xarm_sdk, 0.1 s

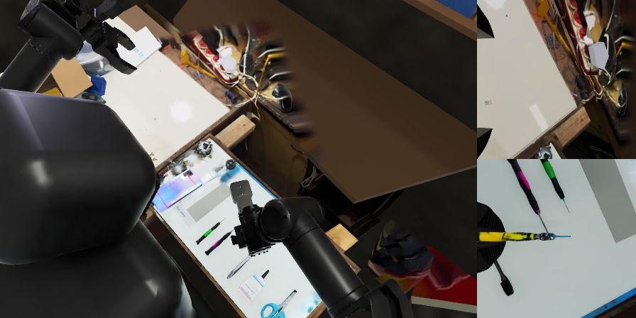R 280 -66 61, 5 15 -99, 90 -43 -2, 10. L 368 545 230, 48 -26 -84, -49 -87 0, 94. Camera 96 -232 970, 33 36 -87, 74 -67 0
right.set_servo_cartesian([280.1, -66.3, 60.9, -179.0, -9.2, 64.5])
right.set_gripper_position(86)
left.set_servo_cartesian([367.6, 544.9, 230.0, -179.8, -33.2, -29.2])
left.set_gripper_position(850)

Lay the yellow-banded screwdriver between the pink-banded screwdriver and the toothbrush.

right.set_servo_cartesian([238.0, -62.2, 65.1, -177.7, -6.3, 29.6])
right.set_gripper_position(0)
